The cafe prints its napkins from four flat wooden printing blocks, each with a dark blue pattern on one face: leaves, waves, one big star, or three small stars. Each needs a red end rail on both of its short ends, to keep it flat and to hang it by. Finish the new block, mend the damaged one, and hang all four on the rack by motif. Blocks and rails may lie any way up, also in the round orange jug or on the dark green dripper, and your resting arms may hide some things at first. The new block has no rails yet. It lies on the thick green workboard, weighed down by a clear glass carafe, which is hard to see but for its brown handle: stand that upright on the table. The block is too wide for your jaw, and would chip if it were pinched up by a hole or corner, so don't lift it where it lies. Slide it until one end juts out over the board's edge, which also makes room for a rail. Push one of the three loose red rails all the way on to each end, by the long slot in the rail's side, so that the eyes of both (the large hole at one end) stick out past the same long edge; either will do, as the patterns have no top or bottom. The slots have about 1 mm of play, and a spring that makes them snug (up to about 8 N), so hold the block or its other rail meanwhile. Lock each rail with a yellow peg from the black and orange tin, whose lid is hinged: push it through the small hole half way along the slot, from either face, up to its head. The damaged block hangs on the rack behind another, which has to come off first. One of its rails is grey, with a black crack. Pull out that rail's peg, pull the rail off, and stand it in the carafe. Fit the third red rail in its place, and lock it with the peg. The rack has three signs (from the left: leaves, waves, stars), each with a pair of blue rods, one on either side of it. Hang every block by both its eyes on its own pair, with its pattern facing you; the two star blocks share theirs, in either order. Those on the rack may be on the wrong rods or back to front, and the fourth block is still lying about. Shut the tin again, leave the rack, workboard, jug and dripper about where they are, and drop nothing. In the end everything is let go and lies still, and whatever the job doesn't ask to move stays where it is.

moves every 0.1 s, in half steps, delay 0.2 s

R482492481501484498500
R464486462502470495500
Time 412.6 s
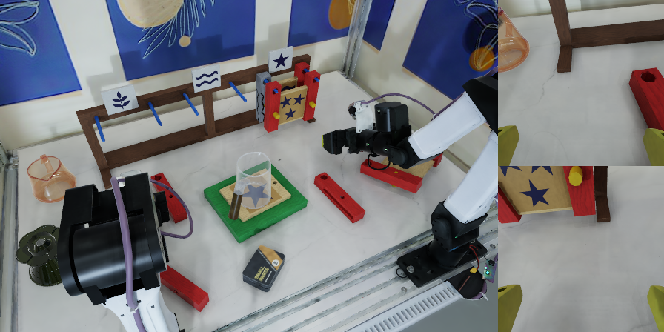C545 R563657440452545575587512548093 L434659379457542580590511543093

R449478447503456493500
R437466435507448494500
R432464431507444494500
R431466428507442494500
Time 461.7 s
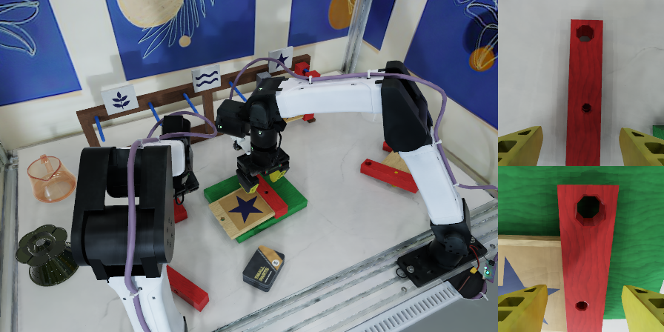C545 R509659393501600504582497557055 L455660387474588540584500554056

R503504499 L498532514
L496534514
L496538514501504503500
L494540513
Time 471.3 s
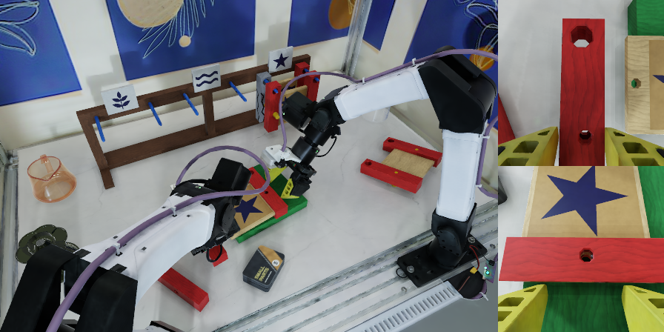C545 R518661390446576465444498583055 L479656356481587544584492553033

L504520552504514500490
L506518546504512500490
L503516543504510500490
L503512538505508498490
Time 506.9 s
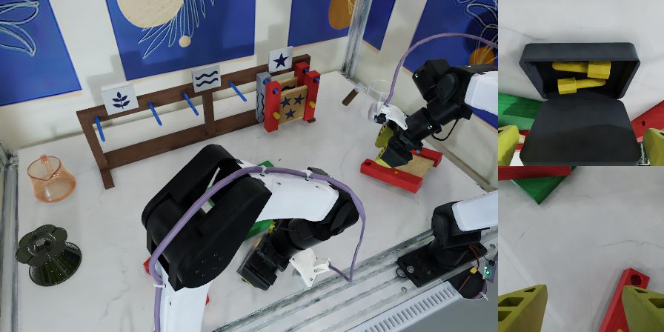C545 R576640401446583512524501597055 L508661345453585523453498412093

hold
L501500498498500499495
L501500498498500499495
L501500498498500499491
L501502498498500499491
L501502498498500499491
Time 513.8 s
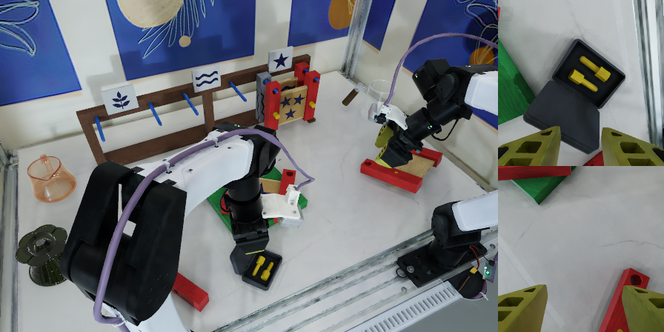C545 R576640401446583512524501597055 L506651347510599497518495402026

L505520524512436518500
L505522524511434520500
L505524524511436520500
L507526525510436522500
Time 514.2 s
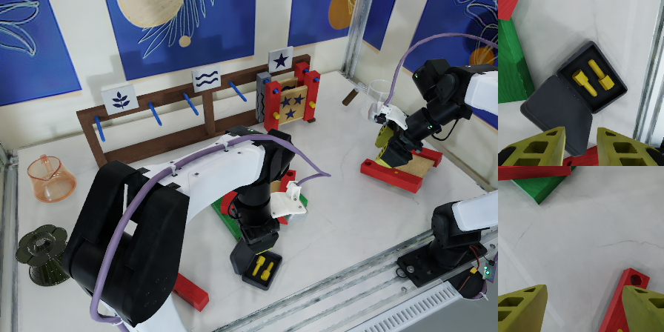C545 R576640401446583512524501597055 L507651346503600501544500410022

L506522527511436520500
L508520527513436521500
L509514530513436521500
L508514527513436521500
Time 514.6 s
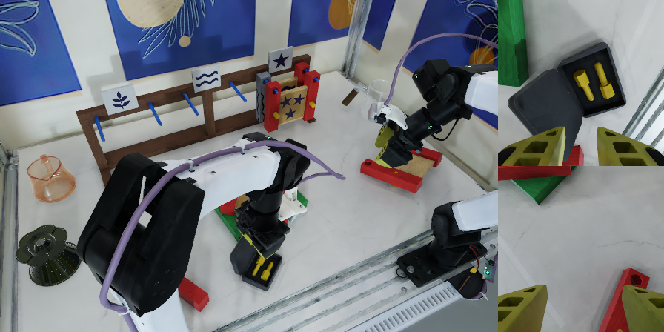C545 R576640401446583512524501597055 L509655346493600501566505425022

L503526523511444520500
L498538519509454519500
L497540516508464517500
L498540519508476512500
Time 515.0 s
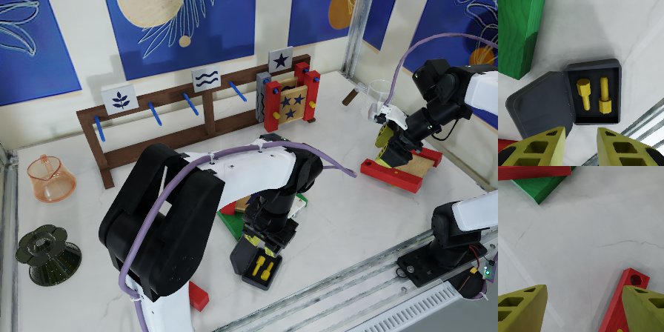C545 R576640401446583512524501597055 L511657347487599500583511445022

L499538522509484510500
L497538521509490508500
L496540518509494508500
L496538518508496508500
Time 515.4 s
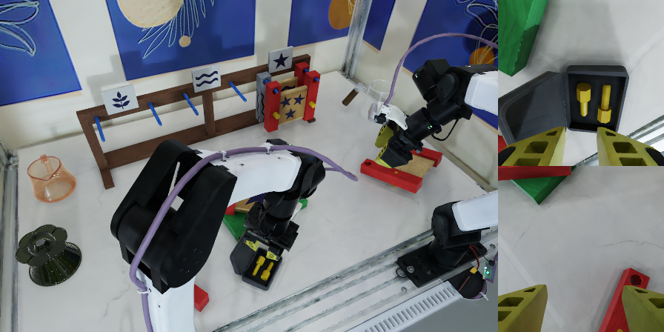C545 R576640401446583512524501597055 L511660347484599499588514454022

L500538520508496508500
L499538522508496508500
L498532519507496510500
L496526518507498510500
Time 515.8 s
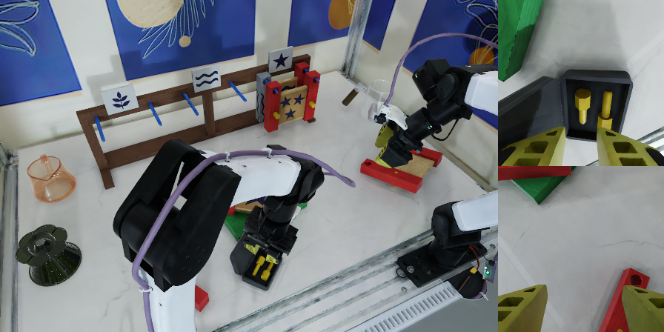C545 R576640401446583512524501597055 L511663347484599499588514455022

L498522519508498508500
L496520518508498508500
L497520516507498510500
L495520515507498510500
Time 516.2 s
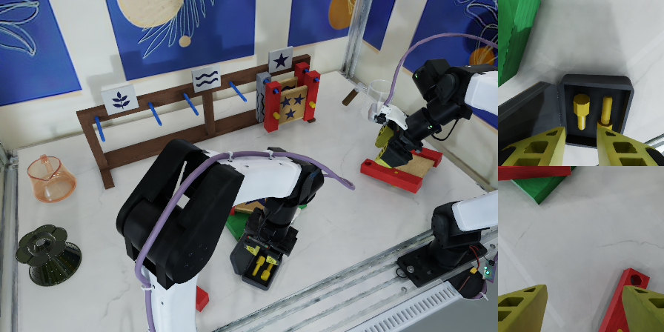C545 R576640401446583512524501597055 L511665347484599499588514455022

L496516514506498507500
L498508510505498504500
L497502507
L498502504
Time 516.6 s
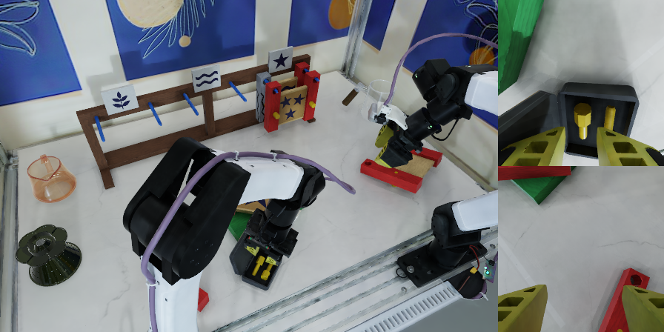C545 R576640401446583512524501597055 L511667349481598501588517455022

hold
hold
hold
hold
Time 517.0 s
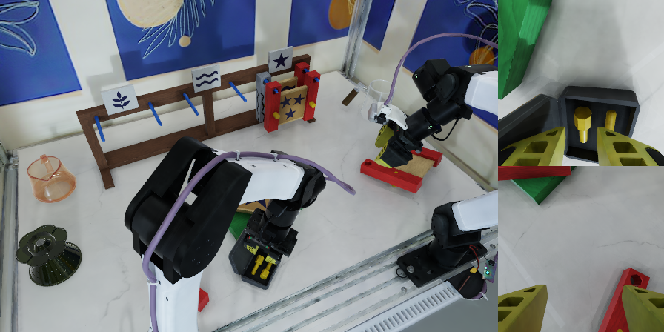C545 R576640401446583512524501597055 L510667349480598502588519456022

L498498499503496499500
L493498501507492499500
L493498501507494499500
L497496501505496498500
L500490504506498496500
L502488505506498496500
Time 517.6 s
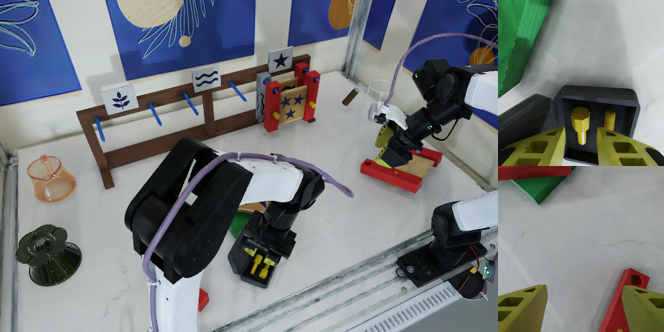C545 R576640401446583512524501597055 L509668349479598502589520458022

L501488503
L501488503
L501488503
L501488503
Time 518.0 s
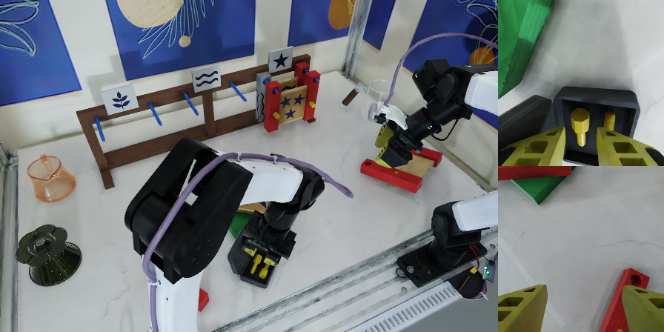C545 R576640401446583512524501597055 L509669349479598503589520459022

L501492503
L502496501
hold
hold
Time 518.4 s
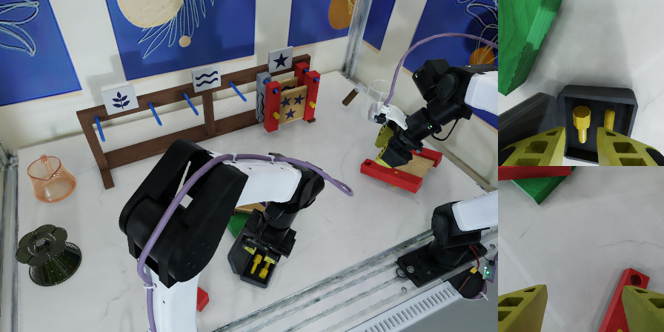C545 R576640401446583512524501597055 L509667350480598505589520460022

hold
L497500501498496499500
L492500503498492499500
L494500504498492499500
L495500502498494499500
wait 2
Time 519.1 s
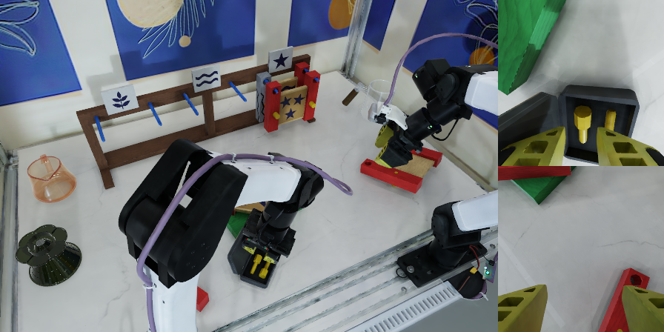C545 R576640401446583512524501597055 L509667350480598505590520461022

hold
L497508501
L497514501
L498514499
L498520499
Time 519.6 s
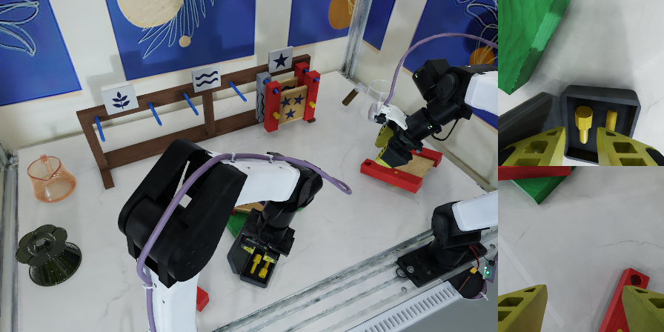C545 R576640401446583512524501597055 L509667350480598505590520462022

L498524499
L498522499
L498526499
L498528499
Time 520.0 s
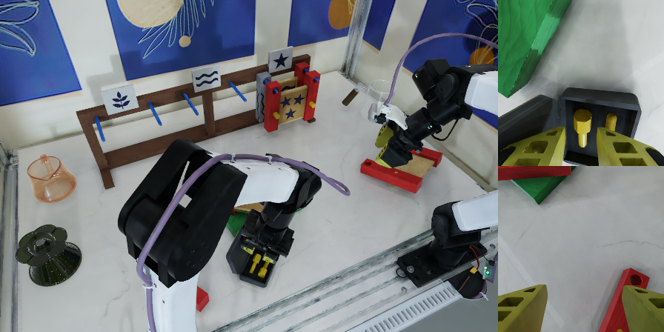C545 R576640401446583512524501597055 L509668350481598505591520463022

L499528497
L499526497
L499524497495498502500
L498522495495498502500
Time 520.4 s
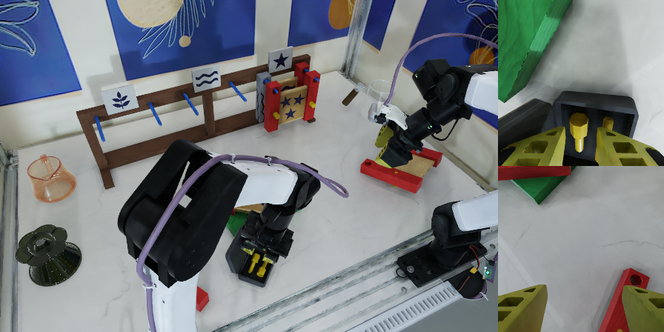C545 R576640401446583512524501597055 L509669351481598506591520463022

L498522495494498504500
L496522494492500503500
L498518495495500502500
L498514495
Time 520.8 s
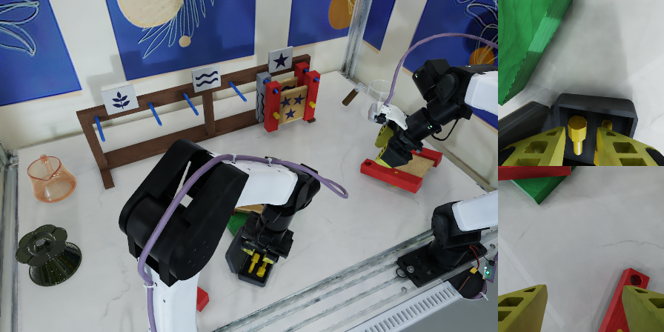C545 R576640401446583512524501597055 L509670351481598506591520464022

L498514495
L498514495
L498514495
L498514495
L498514495
L498514495
L500514496
L500514496
L500514496
L500514496
L500512496
L500514496
L500512496
L500512496
L500512496
L500514496
L500514496495500502495
L500514496495500502495
L500512496496500500490
L502508495496500500492
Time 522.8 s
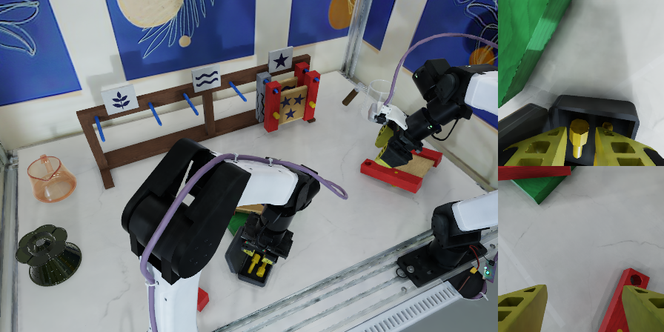C545 R576640401446583512524501597055 L508671351481598505591520464019

L502506495496500500493
L502506495496500500495
L502506495496500498495
L502506496496500498505
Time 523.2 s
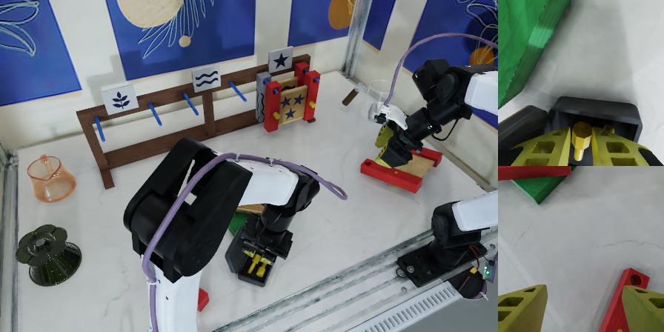C545 R576640401446583512524501597055 L508671351480598505591520464015

L502506496
L502506496
L502506496
L502506496
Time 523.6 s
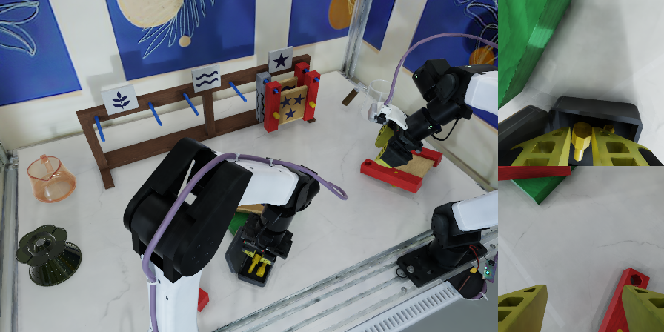C545 R576640401446583512524501597055 L508671351480598505591520464015

L502506496
L502506496
L502506496
L502486496
L503468499
L502448501499502497500
L503430503502502496500
L500408509506506492500
L500388511509508489500
L500396511510508487500
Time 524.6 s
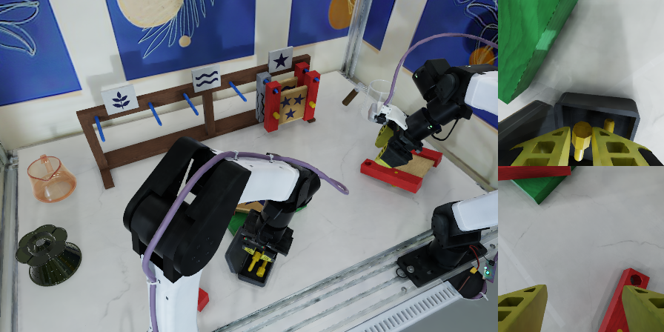C545 R576640401446583512524501597055 L508668351480598504591520464015

L496394514514512482500
L490396513515516480500
L489392515517518477500
L494392528526522470500
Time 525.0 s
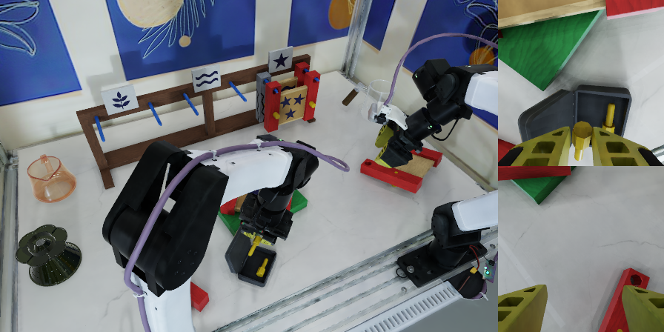C545 R576640401446583512524501597055 L508657354485598510592517465015

L496402533530526465500
L498426540537528461500
L501446548542530459500
R478496480503488493495 L507464549544532460500
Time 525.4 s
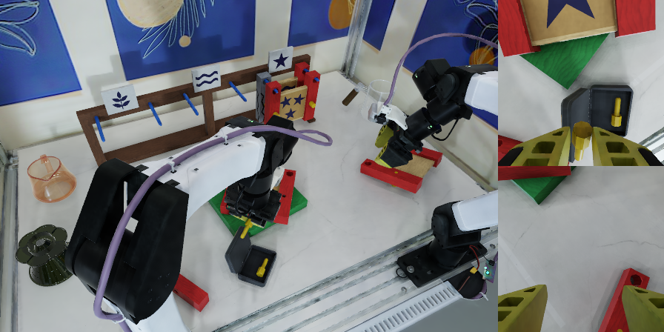C545 R576640401446583512524501597055 L504646358498598519592510462015

R456494461506476485495 L514464558546534459500
R458494462506478485490 L522456553543530466500
R460486463510480482490 L525448557547530464500
R459482464513482480490 L524446561552530462500
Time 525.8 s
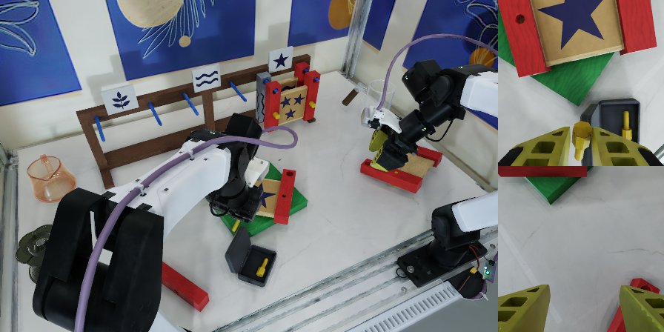C545 R571640396447585507513500599049 L500647363514594530590500457015

R466482472512486483490 L520446550547526468500
R467482470512486483490 L520442555549528467500
R466486468513486480490 L524436561555530465500
R467486470512486481490 L519438552550526470500
